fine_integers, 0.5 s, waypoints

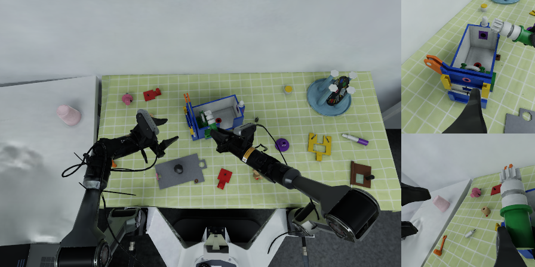R 281 -8 199, 63 74 -25, 47 -62 -63, 22. L 270 144 252, 46 -70 -54, -85 -52 -5, 64. Camera -4 -1 999, 33 5 -94, 0 -100 -6
28132,-818,19888,-19627,-1475,-10766,2208,27010,14409,25247,21091,-12192,11825,6409

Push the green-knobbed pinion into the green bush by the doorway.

22109,-1403,4513,-23551,-684,-9024,988,27012,14379,25254,21090,-12182,11824,6440
